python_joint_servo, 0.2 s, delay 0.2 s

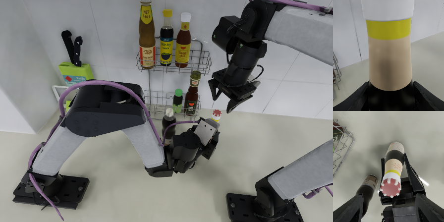R joints 31 83 85 -86 0 83, 222 -177 229, 9 5 -99, -79 -61 -11, 54. L joints -77 131 56 70 -40 -2, 218 -172 101, 79 -61 -7, -61 -79 -2, 43. Camera -170 -30 548, 72 4 -69, 9 -100 4
right.servo_j([0.540, 1.452, 1.481, -1.493, 0.000, 1.450])
right.gripper.move(0.054)
left.servo_j([-1.349, 2.288, 0.983, 1.219, -0.696, -0.040])
left.gripper.move(0.043)

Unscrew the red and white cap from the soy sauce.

right.servo_j([0.567, 1.482, 1.469, -1.488, -0.006, 1.476])
right.gripper.move(0.055)
left.servo_j([-1.347, 2.286, 0.981, 1.198, -0.686, -0.045])
left.gripper.move(0.025)
